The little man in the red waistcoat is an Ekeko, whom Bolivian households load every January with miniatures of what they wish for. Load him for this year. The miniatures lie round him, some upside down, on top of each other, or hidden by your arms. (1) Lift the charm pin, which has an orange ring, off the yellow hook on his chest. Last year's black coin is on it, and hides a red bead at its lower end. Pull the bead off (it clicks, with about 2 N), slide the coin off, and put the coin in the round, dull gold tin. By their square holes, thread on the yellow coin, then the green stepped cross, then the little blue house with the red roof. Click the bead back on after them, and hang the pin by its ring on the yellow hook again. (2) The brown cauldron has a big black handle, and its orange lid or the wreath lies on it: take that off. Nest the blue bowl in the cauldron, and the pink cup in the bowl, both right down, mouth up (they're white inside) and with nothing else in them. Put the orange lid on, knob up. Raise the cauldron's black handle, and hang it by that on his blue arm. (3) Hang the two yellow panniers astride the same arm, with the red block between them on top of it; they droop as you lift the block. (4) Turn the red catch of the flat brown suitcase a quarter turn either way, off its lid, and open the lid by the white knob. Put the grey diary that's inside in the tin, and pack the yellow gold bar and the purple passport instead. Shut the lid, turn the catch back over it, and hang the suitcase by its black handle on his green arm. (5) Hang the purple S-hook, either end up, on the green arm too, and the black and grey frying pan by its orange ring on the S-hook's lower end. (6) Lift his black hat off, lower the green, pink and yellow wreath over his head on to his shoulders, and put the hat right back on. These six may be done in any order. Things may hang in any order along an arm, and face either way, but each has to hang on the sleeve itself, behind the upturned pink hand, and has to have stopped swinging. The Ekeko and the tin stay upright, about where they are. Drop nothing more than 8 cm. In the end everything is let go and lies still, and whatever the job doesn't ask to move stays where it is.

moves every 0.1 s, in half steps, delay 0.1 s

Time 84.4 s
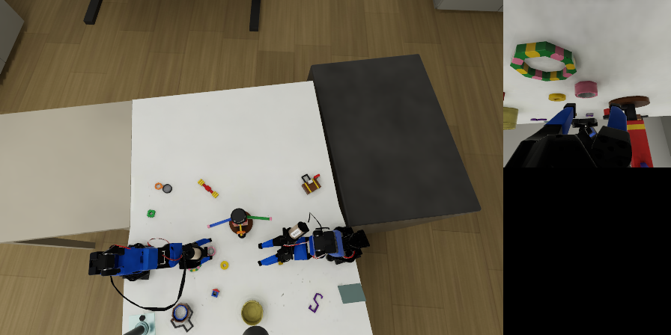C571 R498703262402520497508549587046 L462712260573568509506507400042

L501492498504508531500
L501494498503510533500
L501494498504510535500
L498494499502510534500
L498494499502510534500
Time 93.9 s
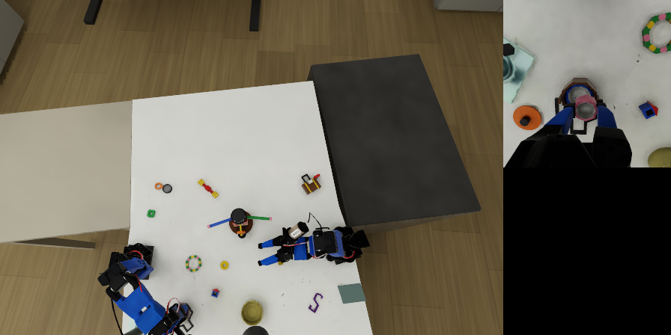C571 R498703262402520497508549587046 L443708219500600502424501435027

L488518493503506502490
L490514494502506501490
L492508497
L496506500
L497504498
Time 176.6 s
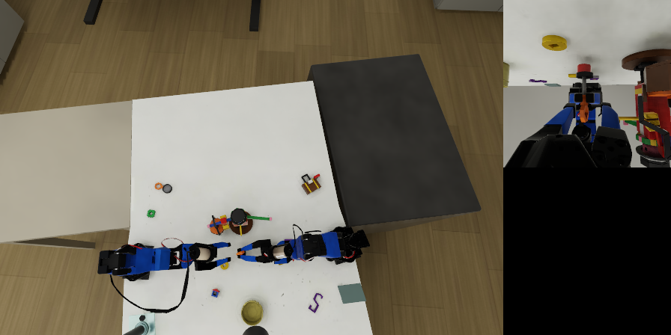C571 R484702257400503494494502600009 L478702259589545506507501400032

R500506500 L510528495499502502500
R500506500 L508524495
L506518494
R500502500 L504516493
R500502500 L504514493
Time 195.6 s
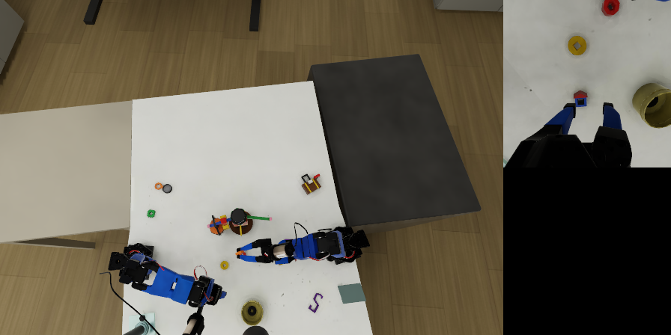C571 R484694257400504493494503600009 L468706235510599496406511533034

L503510514500494500500
L502510513500494500500
L502508513501494503500
L504508512500494500500
L502508508
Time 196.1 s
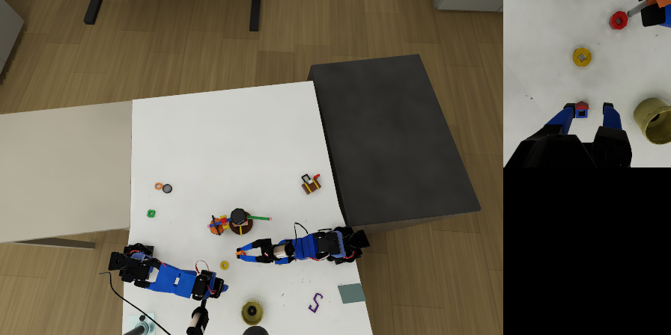C571 R484694257400504493494503600009 L469708238510599496404510528034

L501504503
L500502500
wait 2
L493502481500506500500
L487504464498512499500
L482506453500520500500
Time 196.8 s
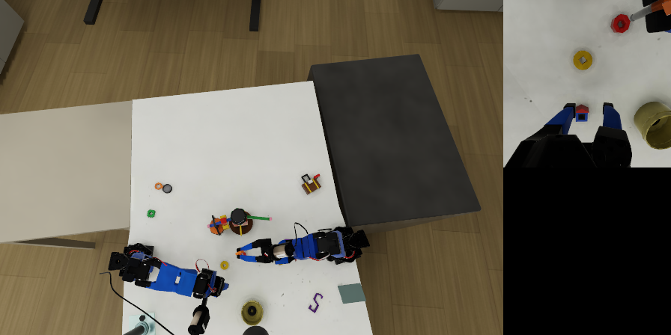C571 R484694257400504493494503600009 L468709237509599496405510529034

L480508457501520503500
L487506471500512500500
L494514487
L496522495
L496526495
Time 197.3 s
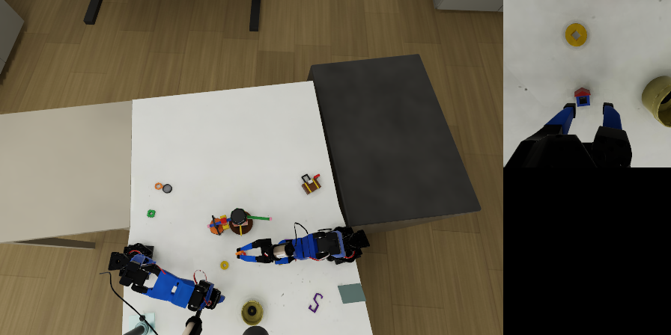C571 R484694257400504493494503600009 L466711231510599495408511539034

L496522495
L496518495
L496510495
L495510497
L496514495
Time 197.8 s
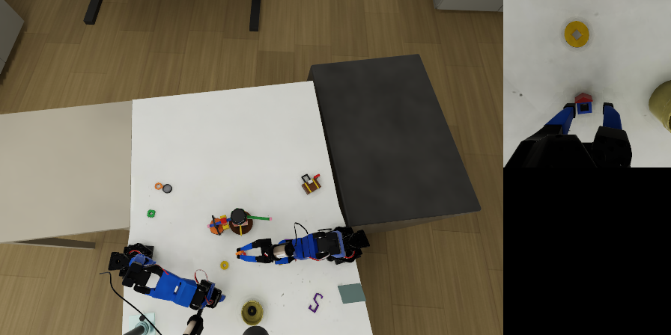C571 R484694257400504493494503600009 L466715231509599495408511539034

L496516495
L496516495
L495510497
L495504497
L496502495
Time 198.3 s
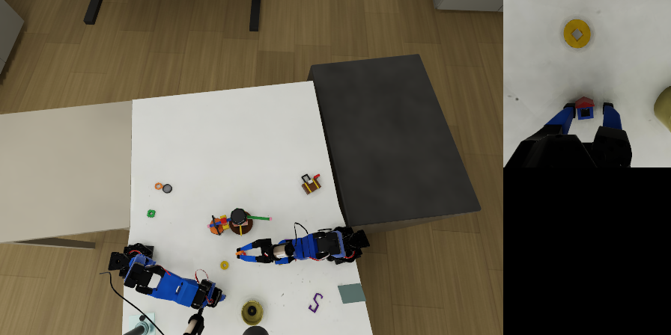C571 R484694257400504493494503600009 L466718231509599495408510539034

L496502495
L499500494
L499500494
L498500496
hold
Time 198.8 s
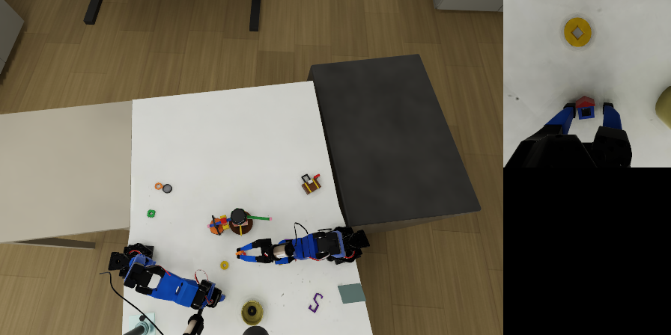C571 R484694257400504493494503600009 L465718231509599495408510539034

hold
L501500498500500500491
L500500500500500500491
L500498500500500500483
L501498498500500500483
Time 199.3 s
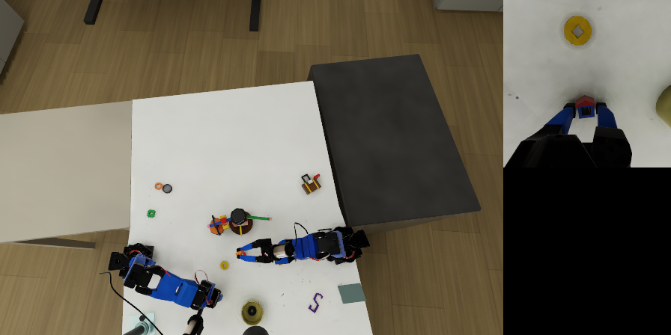C571 R484694257400504493494503600009 L465718230509600495408510539022

L501500498500502500485
L500500500500500500488
L499500502500500500492
L500500500500500500492
L500500500500500500492
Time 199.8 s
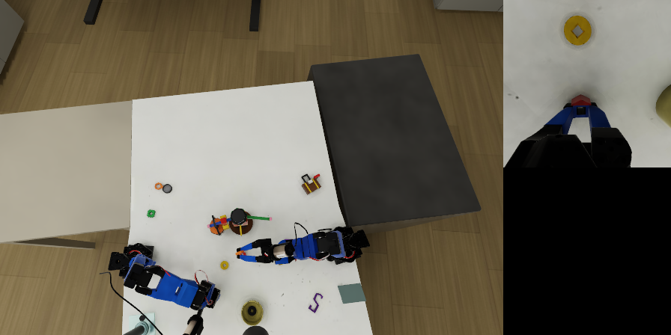C571 R484694257400504493494503600009 L465718230509600495408510539017

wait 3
L503474499
L503448499499500497490
L507446497497500493490
L506458499
L503480499
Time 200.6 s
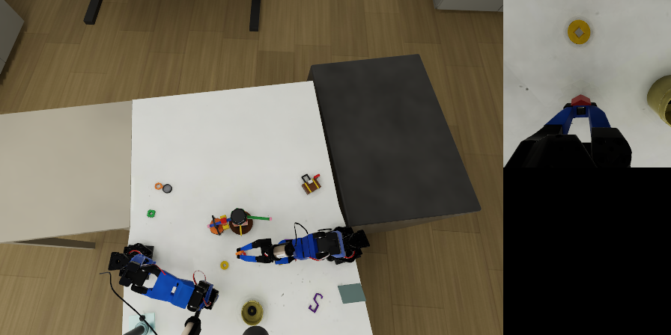C571 R484694257400504493494503600009 L465711231508600495408509539017

L503492499
L503496499
L503496499
L500496500
hold
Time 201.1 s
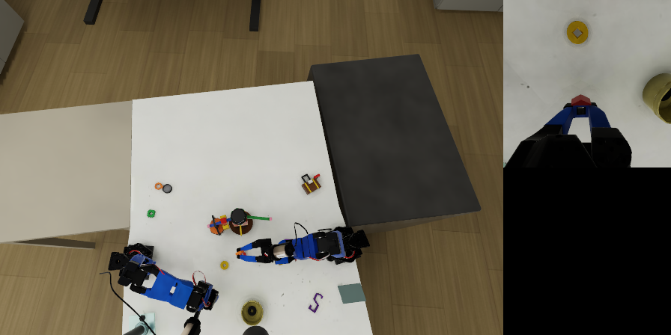C571 R484694257400504493494503600009 L465710230509599495409510539017

hold
hold
hold
R517502506501502491491 L523502519498490496490
R536504511501504479491 L548504537498480492490
R535504512501504479491 L549506542498476492490
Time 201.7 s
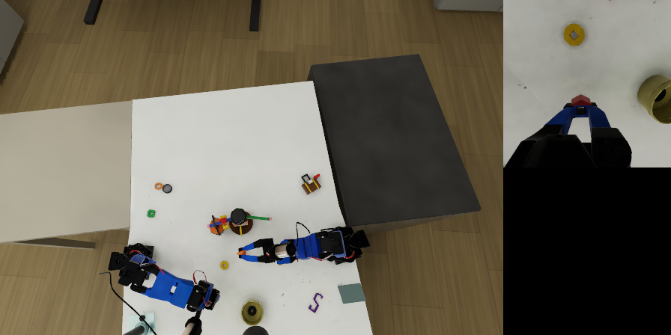C571 R486693257401508493494503600009 L468709232512599494407513535017

R537506509501502479491 L543506548499476494490
R543508506503502476491 L545506556499474494490
R541508506502502478491 L542506557499476494490
R536506506501502479491 L534504554499478494490
R535506505502502482491 L530506554499478494490
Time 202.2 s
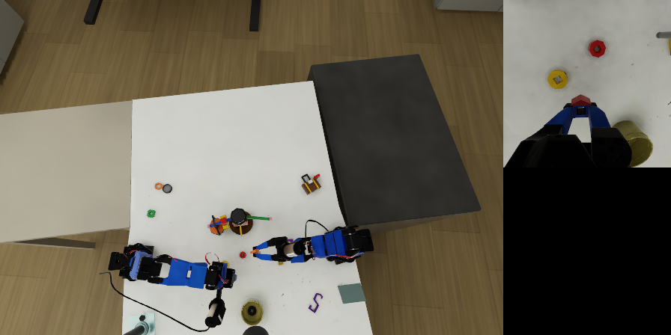C571 R496694258404527494494503600009 L479710244519598496403520515017

R529506506501502484491 L526506549500480496490
R523506505501502487491 L521504539499486497490
R516502505501502491491 L514504530499490497490
R517504506499502490491 L509510524501492498490
R519504507500502488491 L507512519500494500490
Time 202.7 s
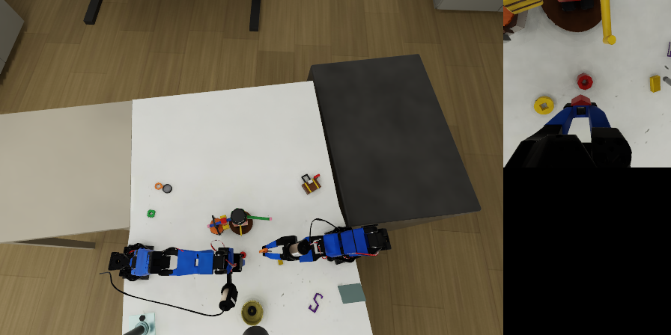C571 R502695258408539494495503600009 L485711253523597499403523503017

R517504506502502489491 L507512519500494500490
R516502505501502491491 L506510518501494498490
R515502507500504493491 L506510518501494498490
R513504506500502493491 L506512518
R513504506501502491491 L506512518501494498490
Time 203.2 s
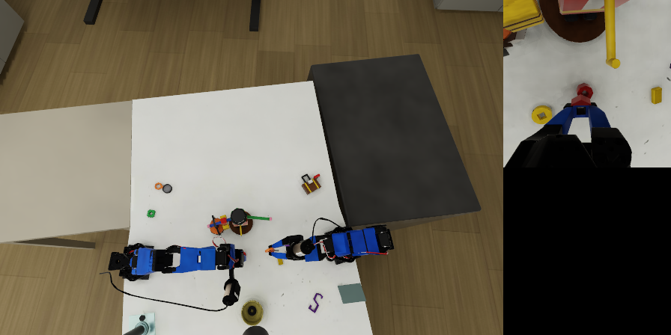C571 R506695258411546494495503600009 L486713255522597499403522500017

R510502506500504493491 L505506515499494497490
R504500505 L504504509
R500502504 L502504508
R500502504 L502502508
R500502504 L503502507
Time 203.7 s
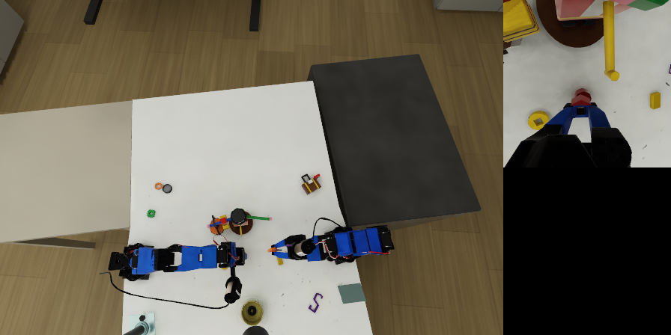C571 R508695259413548494495503600009 L486713256524597500403524499017

R500502504 L502502508
L500502504
hold
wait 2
L502500501501500498490
L507496500500500496490
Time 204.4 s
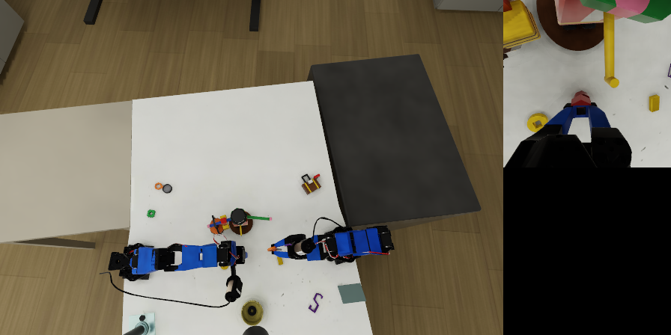C571 R508695259413548495496503600009 L487714257524597500403524498017

L504498500
hold
hold
hold
L499506502
L497512501501500503490
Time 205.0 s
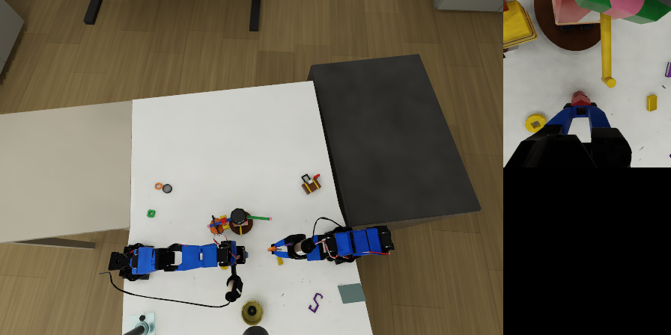C571 R508695259413548495496503600009 L487713257526597500403526498017

L494514499
L496508500
L497504501
hold
hold
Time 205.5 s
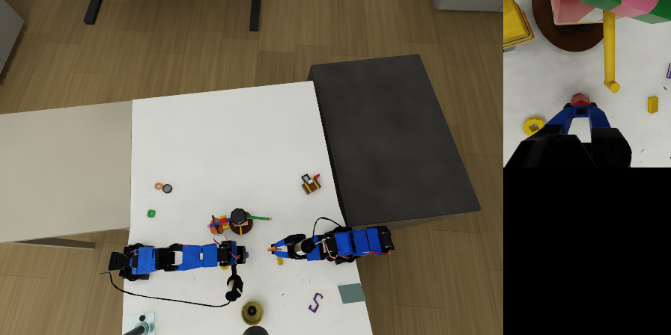C571 R508695259413548495496503600009 L487715257526597500403526498017

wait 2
L498502499499500502525
L498502499499500502525
L498500499500500500519
L498502499500500500505
hold
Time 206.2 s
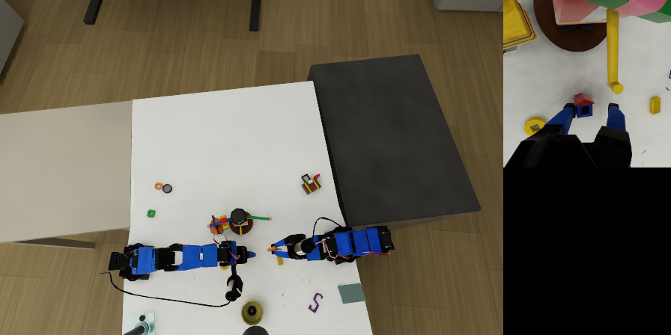C571 R508695259413548495496503600009 L487715257524597500403524498041

hold
hold
L498480499
L498458499
L470462510499492497500
L446476518497482493500
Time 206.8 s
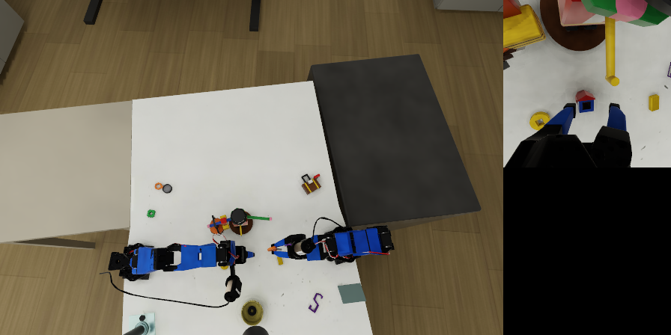C571 R508695259413548495496503600009 L485709258527596500404527497041

L449492518498484499500
L448492512498486499500
L439488511497482498500
L431486513498482499500
L457490509498488499500
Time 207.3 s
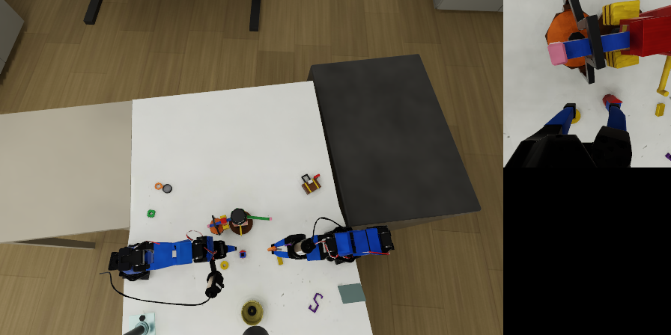C571 R508695259413548495496503600009 L469707261527596503405527482041

L456492506498488499500
L437490506498486499500
L430488506498482499500
L456494503499488502500
L455494505497484501500
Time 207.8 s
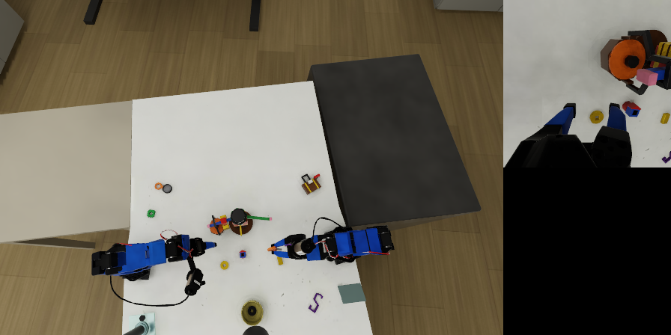C571 R508695259413548495496503600009 L458705262529596504409529472041

L436490508496474500500
L447492505497478498500
L466496509498474496500
L469498516495466497500
L474498519495462497500
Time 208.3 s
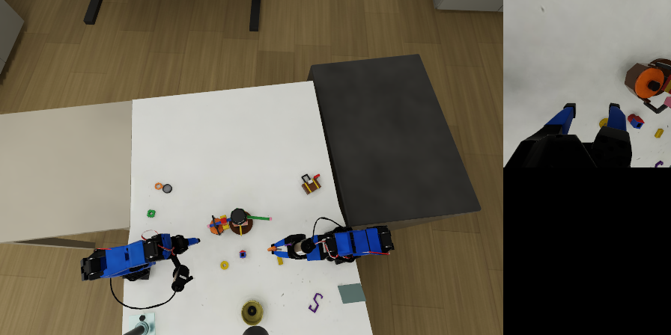C571 R508695259413548495496503600009 L446702265531595509419531449041

L478500520495462497500
L482500522495464497500
L488498523497464493500
L488500523497462493500
L488500523497462493500
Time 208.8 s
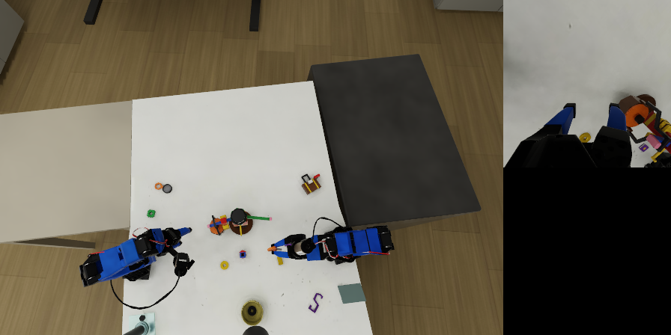C571 R508695259413548495496503600009 L443702270531594515440532426041

L486500522496462495500
L485502521496462495500
L485502521497462493500
L485500521498462492500
L486498519498462492500
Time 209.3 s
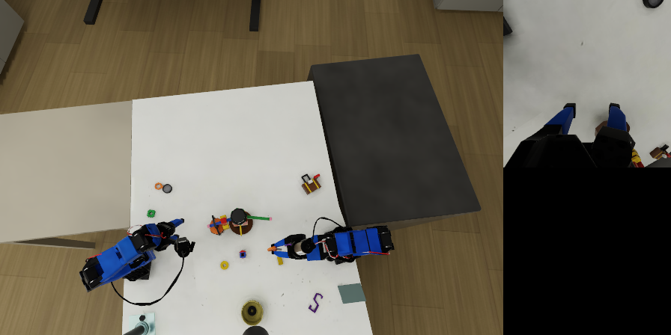C571 R508695259413548495496503600009 L439702275530593522471530409041

L483500520497462493500
L483500520498464492500
L484500518498464492500
L482502517498462492500
L481502516498462492500
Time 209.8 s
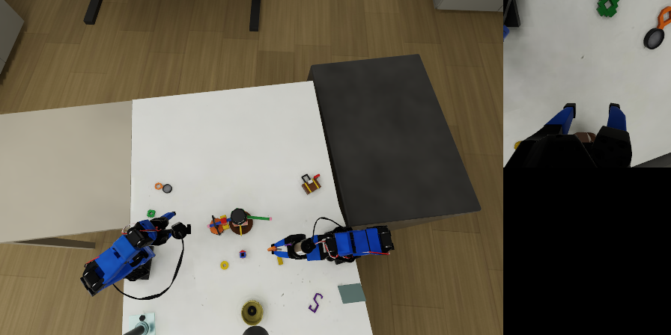C571 R508695259413548495496503600009 L435702281528591530509528404041

L478500517498462492500
L479500515498462492500
L479500515498462492500
L479500515498464492500
L477500514499464490500
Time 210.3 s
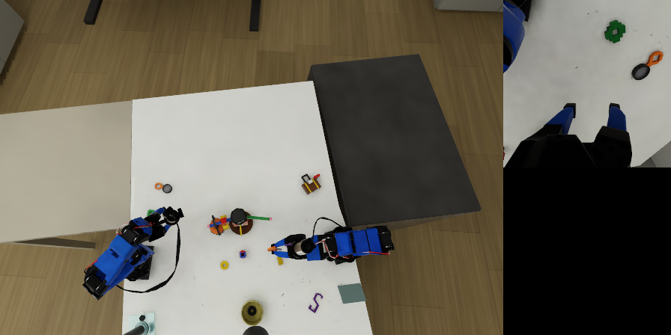C571 R508695259413548495496503600009 L429702285523590536543524413041

L478502512499462490500
L478500512499462490500
L476502511499464490500
L476502509501464491500
L476502509499464490500
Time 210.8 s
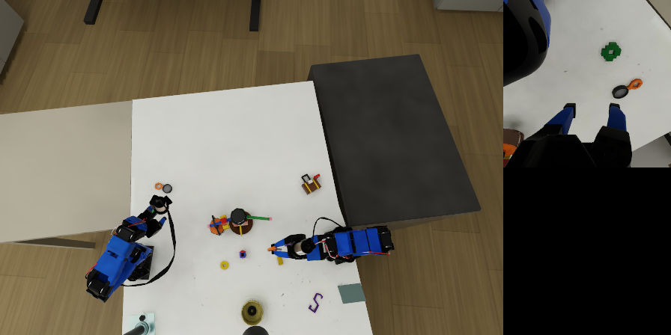C571 R508695259413548495496503600009 L423702288517589543571519432041

L476504509501462491500
L476506509501462491500
L474508507501464491500
L474508507502462489500
L477508507501466491500
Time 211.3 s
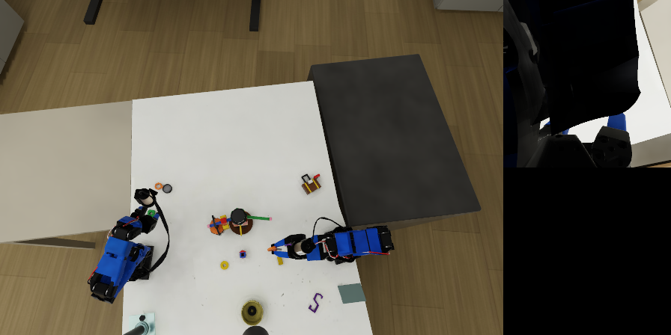C571 R508695259413548495496503600009 L418703291511587547590512458041

L481508505500472493500
L485508502499478494500
L492506502499488497500
L492504502499488497500
L487506502499482494500
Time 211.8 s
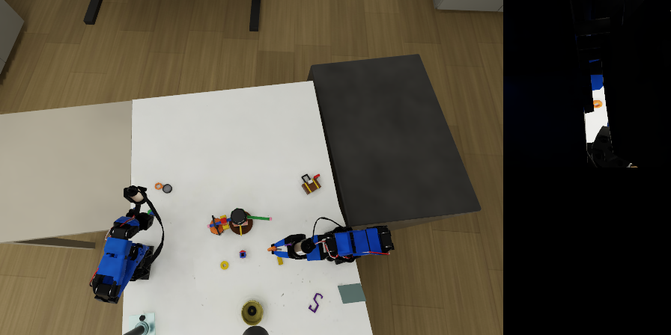C571 R508695259413548495496503600009 L414704292506586551597507476041

L485506502499480494500
L487508502499482494500
L493504500499490497500
L498504499
hold
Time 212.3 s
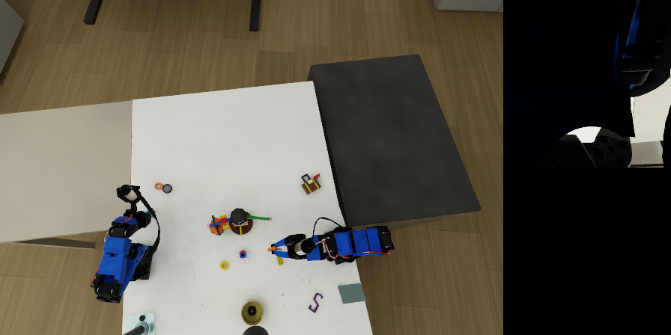C571 R508695259413548495496503600009 L411705293503586552599504489041

hold
hold
L501522498
L501540498500502500500
L500530496
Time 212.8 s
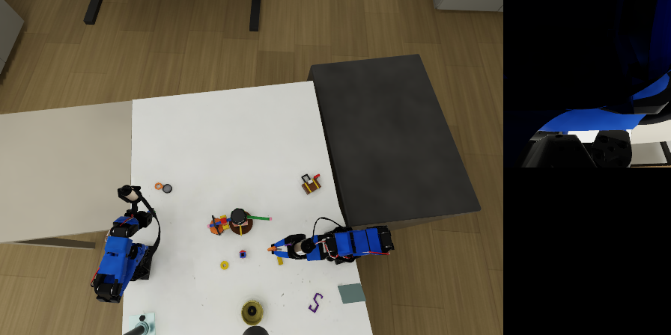C571 R508695259413548495496503600009 L411707293503585552599504489041

L503526495
L502526497
L500528496
L501522498
L500514496
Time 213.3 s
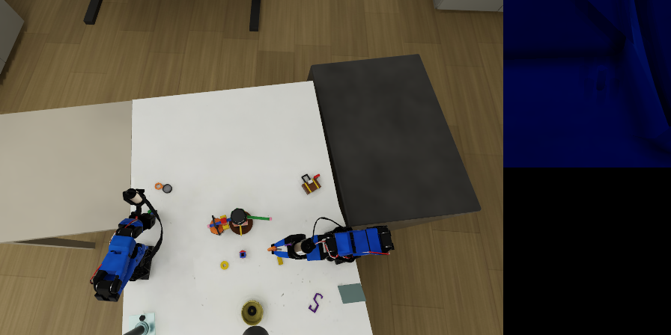C571 R508695259413548495496503600009 L411714293503585552599504489041

L502510497
L501514498
L501516498
L502516497
L502514497
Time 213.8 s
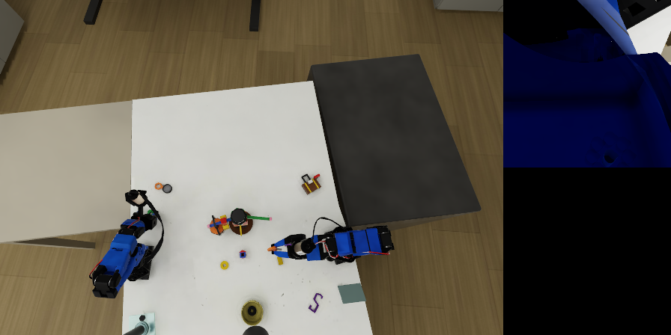C571 R508695259413548495496503600009 L411717293503585552599504489041

L500508496
L500504496
hold
hold
L503500499498500499491
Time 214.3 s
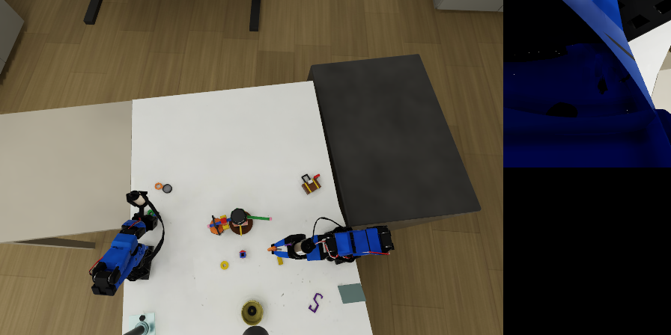C571 R508695259413548495496503600009 L411719293503586551599504489041

L503500499500500500491
L500500500500500500483
L502500501500502500483
L500500500500500500483
L501500498498500499484
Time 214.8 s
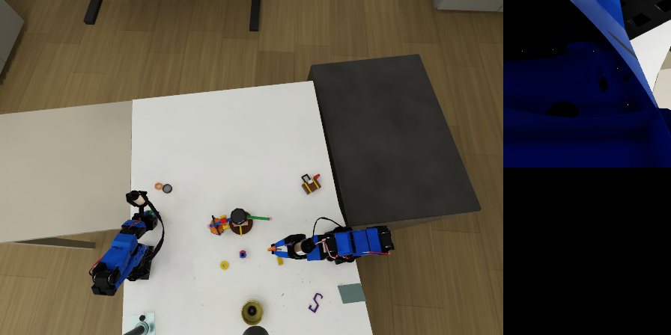C571 R508695259413548495496503600009 L411719293503586552599503489025

L503500499500502500491
L502500501500500500491
L500500500500500500491
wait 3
L501474503
L500450504503500499490
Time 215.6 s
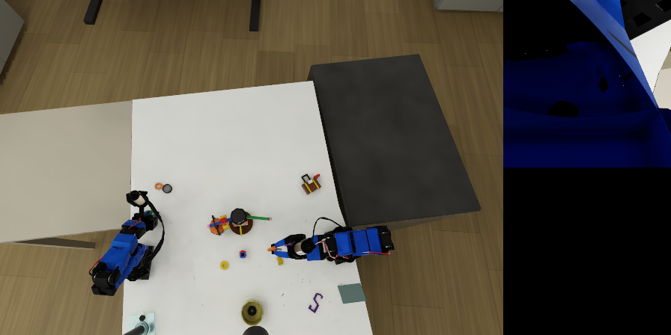C571 R508695259413548495496503600009 L411719292503587550599503489024

L501448510510500499490
L501458510507500500490
L500476504
L500488504
L500494504
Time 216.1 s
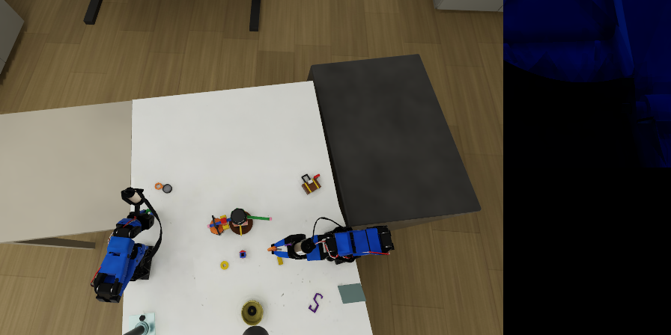C571 R508695259413548495496503600009 L411711292503587550599503489024

L500494504
L500494504
L501496503
hold
hold
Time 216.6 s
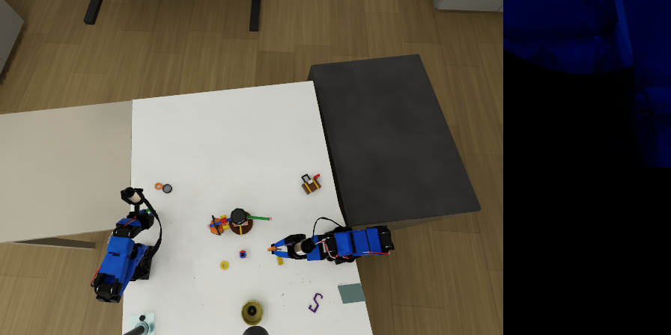C571 R508695259413548495496503600009 L412710292503586551599503489024

L522492507503514499490
L542486512503528499490
L554486508500536500490
L557488503500538500490
L558492494500538500490
L556496485501538498490
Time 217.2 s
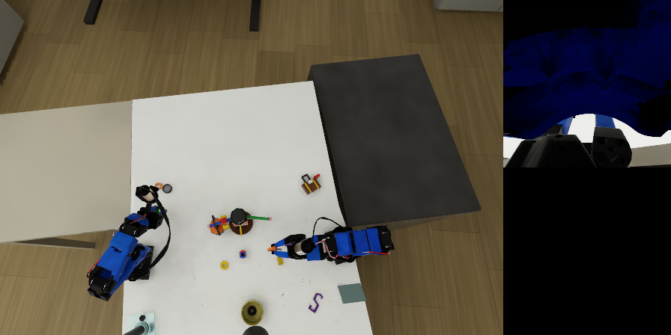C571 R508695259413548495496503600009 L423707293517586548593503462024

L551498478501538498490
L550500472500538500490
L547502466497538501490
L542502463497538501490
L537504459499538502490
